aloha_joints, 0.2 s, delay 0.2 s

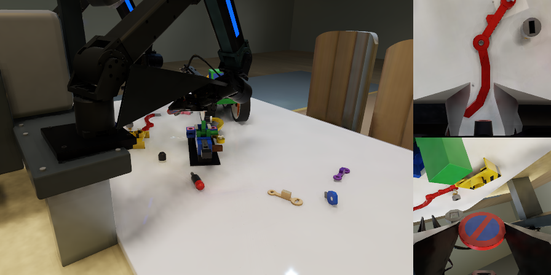R joints 16 145 91 -60 -57 -101, 301 -14 132, -46 76 -46, -89 -36 30, 51. L joints 14 136 78 -39 17 -53, 353 292 60, -9 -27 -96, -93 37 -2, 31. Camera -146 -737 383, 56 74 -37, 79 -61 0
[0.250, 2.376, 1.364, -0.672, 0.288, -0.930, 0.37, 0.280, 2.536, 1.586, -1.053, -0.990, -1.757, 0.60]

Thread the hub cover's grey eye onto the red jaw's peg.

[0.244, 2.410, 1.356, -0.634, 0.267, -0.946, 0.36, 0.280, 2.536, 1.586, -1.053, -0.990, -1.757, 0.47]
